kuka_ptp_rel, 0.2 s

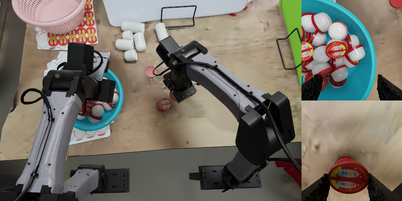R joints 31 105 83 -69 0 92, 285 -54 99, -1 0 -100, -87 -49 1, 48. L joints -4 75 66 -62 3 6, 280 202 167, 32 -7 -95, -20 -98 0, 71. Camera 14 44 815, 33 0 -94, -3 -100 -1

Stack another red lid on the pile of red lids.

R: PTP_REL {A1 2.60, A2 1.61, A3 -0.63, A4 2.19, A5 -0.06, A6 2.48}
R: GRIP(36.9)
L: GRIP(71.7)
